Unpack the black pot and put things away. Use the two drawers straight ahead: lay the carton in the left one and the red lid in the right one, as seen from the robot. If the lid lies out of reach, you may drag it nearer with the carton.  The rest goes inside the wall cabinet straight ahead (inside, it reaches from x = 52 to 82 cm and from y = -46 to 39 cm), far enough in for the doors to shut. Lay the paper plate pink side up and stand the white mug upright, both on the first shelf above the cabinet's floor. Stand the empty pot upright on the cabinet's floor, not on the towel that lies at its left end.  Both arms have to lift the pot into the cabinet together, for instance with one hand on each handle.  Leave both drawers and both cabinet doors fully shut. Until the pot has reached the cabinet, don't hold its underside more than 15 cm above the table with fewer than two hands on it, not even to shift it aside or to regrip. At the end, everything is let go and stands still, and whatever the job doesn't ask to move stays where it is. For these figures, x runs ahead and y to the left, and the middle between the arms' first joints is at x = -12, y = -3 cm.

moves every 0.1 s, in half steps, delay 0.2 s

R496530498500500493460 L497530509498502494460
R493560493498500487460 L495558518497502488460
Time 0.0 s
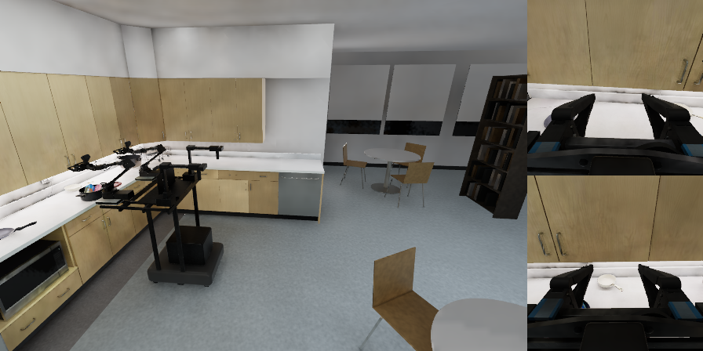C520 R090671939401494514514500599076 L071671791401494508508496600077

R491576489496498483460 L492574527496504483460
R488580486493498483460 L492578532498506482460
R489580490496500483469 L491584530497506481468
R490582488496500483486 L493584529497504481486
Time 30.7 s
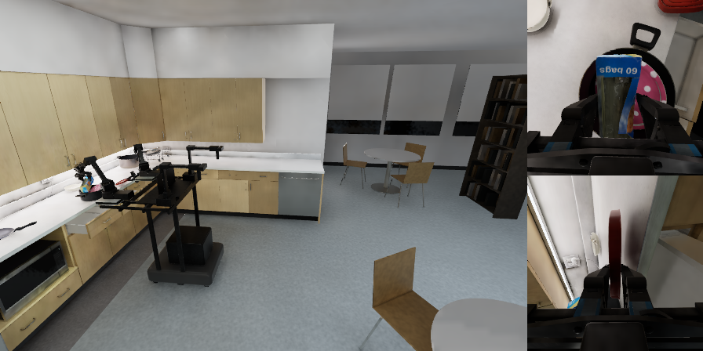C520 R086771974405533499533595500016 L034739882493586550598497518059

R494482494501498504485 L503492501
R494482494 L504490502
R493482497 L504490502
R495486496 L502492503
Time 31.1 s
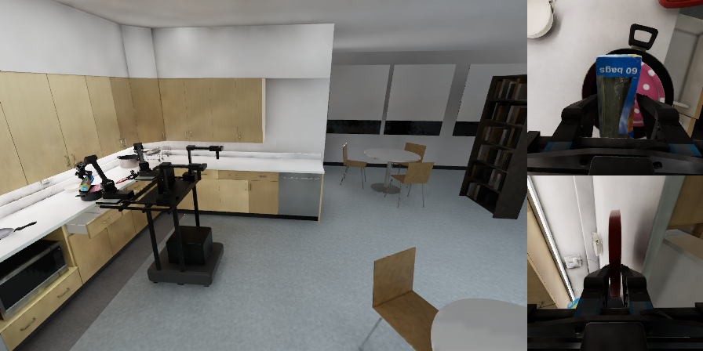C520 R086768973406533499533594500016 L035737882492587549599500516059

R497492495 L501492504
R498496497 L499494503
L499494503
L501496502
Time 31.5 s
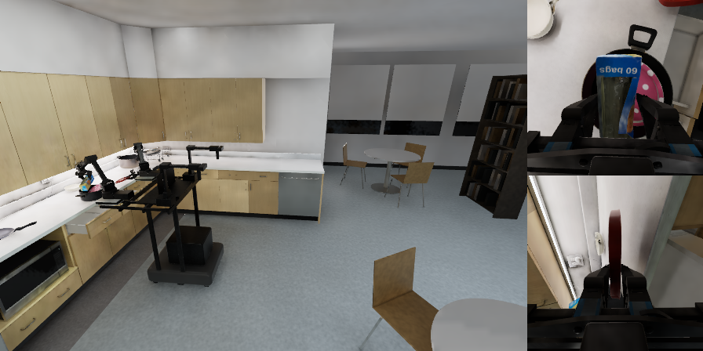C520 R086766973405531499531595501016 L035736882492587549599501516059

hold
hold
hold
hold
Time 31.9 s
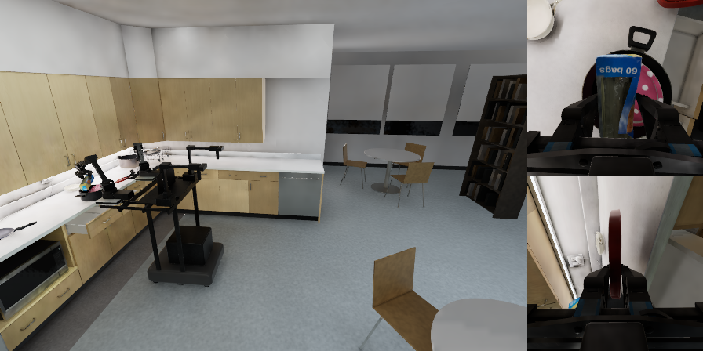C520 R086766973405531499531595500016 L035736882491586549599501516059

R510478486498504489490 L522502479497504499490
R521452474497508481490 L545504459494506499490
R527438468498510475490 L554502448492508498490
R529442467500512471490 L555502442492510498490
R527448468504512469490 L558504438492510498490
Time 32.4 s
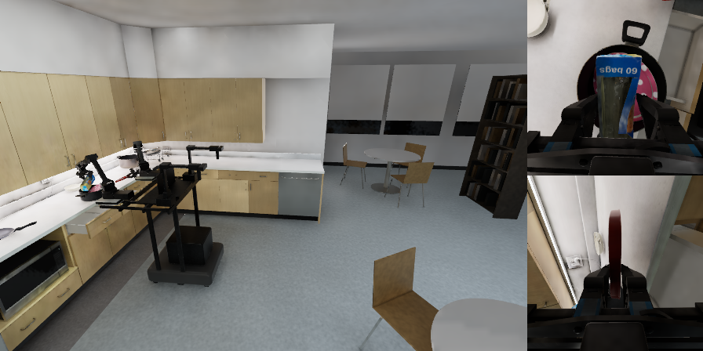C520 R088761970407537501537593498016 L041736879493587548599500513059

R527454468505510471490 L555506438492508498490
R525466469508508473490 L554510433491508497490
R525474472513508472490 L555512430491508497490
R522480471513508472490 L553514432491508497490
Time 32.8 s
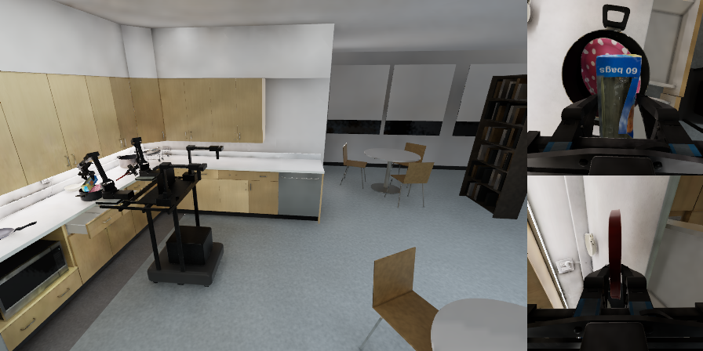C520 R092750964415552507552585498016 L052735870497589545600500506059

R520490468513508472490 L551522433489508498490
R519496466513506472490 L553530432489508498490
R517500465513504472490 L553536434491508497490
R516508463505502471490 L548546438491506497490
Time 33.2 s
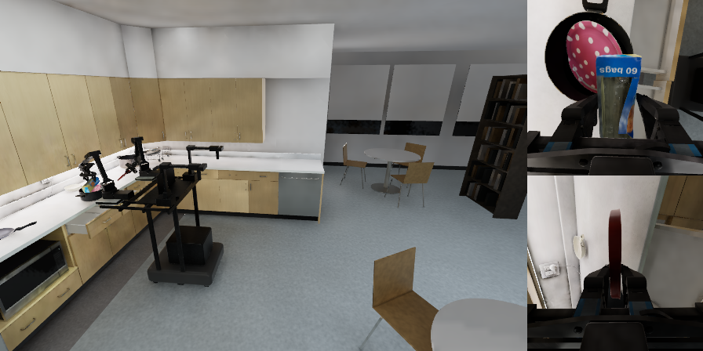C520 R095746959424563515564577504016 L062735861500591541600500500059

R515514457496504469490 L546558439491506497490
R513518458494504468490 L543564441492504496490
R504516459490504471490 L538574449492504496490
R497518463487504473490 L533582452491502494490
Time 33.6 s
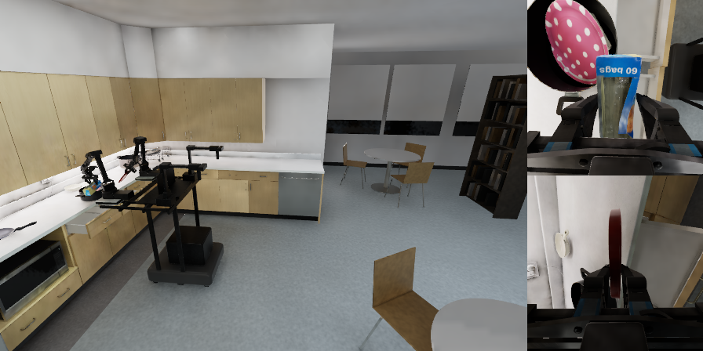C520 R099746951436574518576565506016 L070741852502593537600500494059

R494518466485506474490 L531584456491502494490
R488538474485506477490 L529596457493502493490
R485560481485506477490 L527602458495500492490
R485570488484506479490 L526604459495500492490
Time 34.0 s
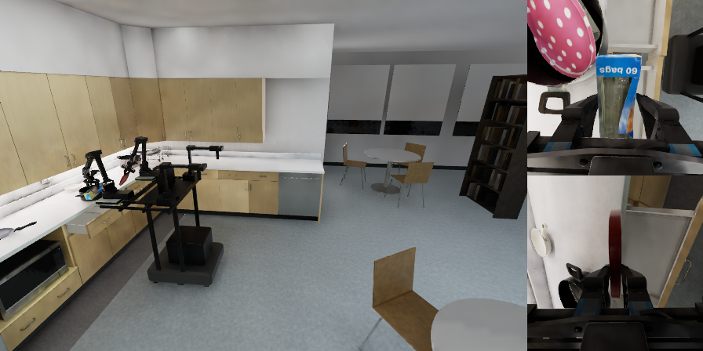C520 R100749944448584514585552500016 L075750846502594535600501491059

R480576494487504487490 L527604461492498491490
R476582499491500494490 L528606462492500491490
R476582504493502497490 L531602463493500490490
R476584511500504500490 L529604464495500492490
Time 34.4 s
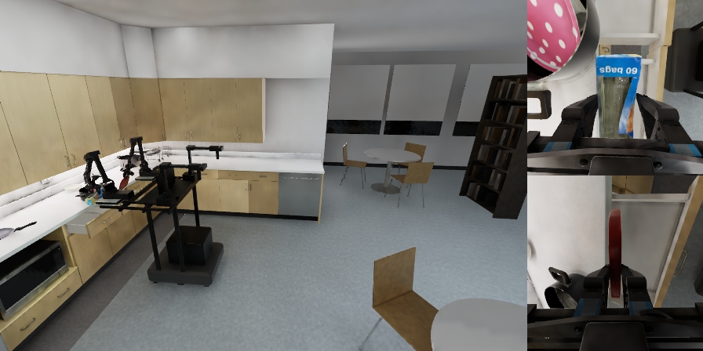C520 R098760941457590508590544494016 L078763842502594534599501489059

R476586511506502501490 L529604464495498492490
R478584510507500503490 L530600466493498490490
R476584506502502506490 L530602466493496490490
R476586506495504511490 L528604470493496490490
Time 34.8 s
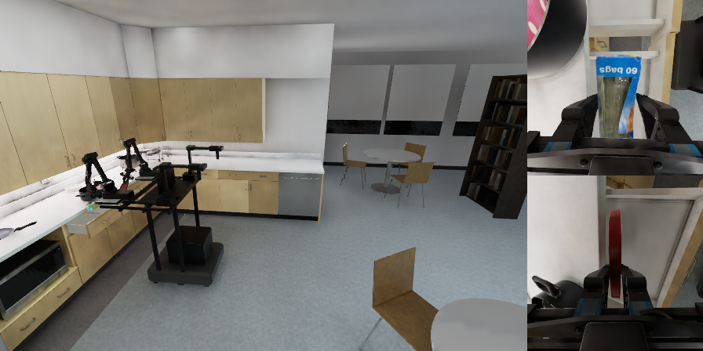C520 R095773942456589508589544495016 L079777839502594533599502487059

R478578507493506512490 L526598474493496490490
R475572509494506516490 L519596478496496491490
R471568510495506522490 L514598481497498492490
R474558508497504521490 L517590482497496492490
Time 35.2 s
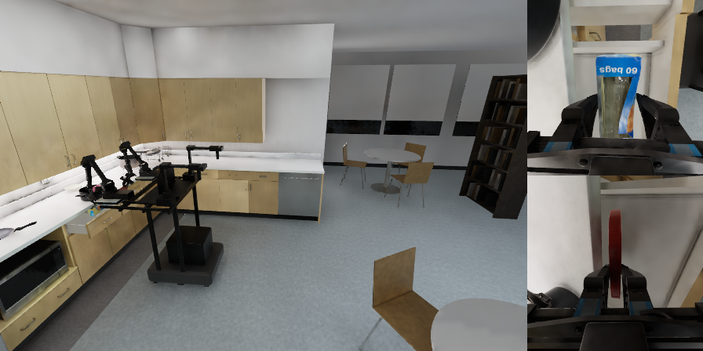C520 R091785942450586506586551493016 L082791837504595531599500487059

R475552509500504522490 L515582483497494492490
R478546510500502519490 L516572485497496492490
R481540510502504518490 L518566483497498492490
R486536512502502513490 L518558483497498492490
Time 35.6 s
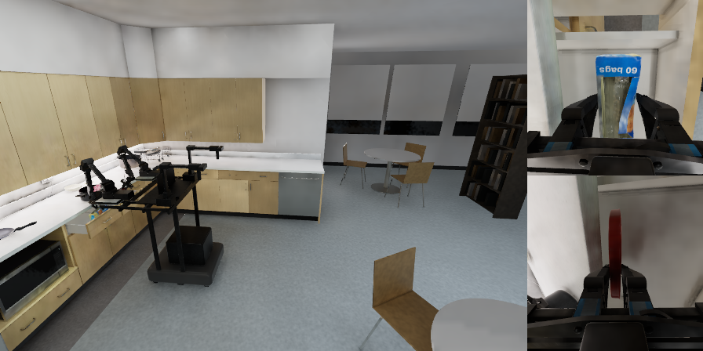C520 R086794942438579506578562492016 L081803836504595531599500488059

R493528507501502509490 L518544483497498492490
R494524506501502509490 L516538485498498494490
R494524509502502511490 L519536485498500494490
R496526508504502509490 L520536482497498492490
